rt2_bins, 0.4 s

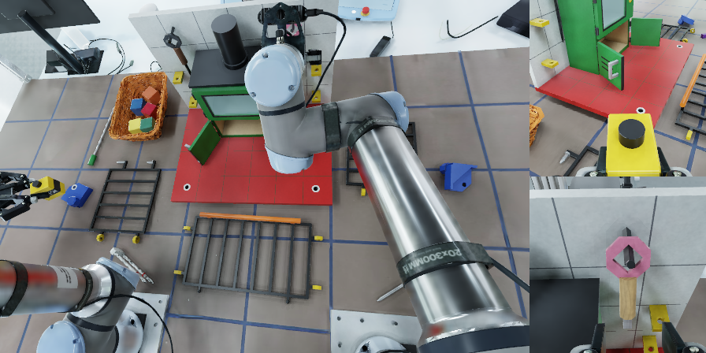R 669 -140 394, 77 -1 -64, 0 -100 1, 46. L 367 523 286, 40 -77 -50, -88 -47 0, 35. Camera 160 -198 895, 37 18 -91, 7 -98 -16

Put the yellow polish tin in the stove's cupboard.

0 128 128 128 128 128 128 122 162 51 127 127 129 171 254
